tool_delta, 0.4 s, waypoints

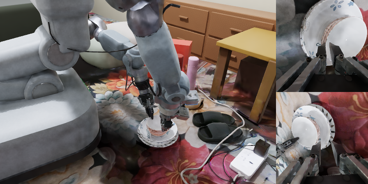R 104 607 696, -2 92 39, 6 39 -92, 24. L 66 667 842, 25 93 -27, 62 -37 -69, 9. Camera 758, 0 53 85, 100 0 0

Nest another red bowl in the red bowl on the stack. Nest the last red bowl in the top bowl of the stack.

R501499500500500500546 L499500458500499500560
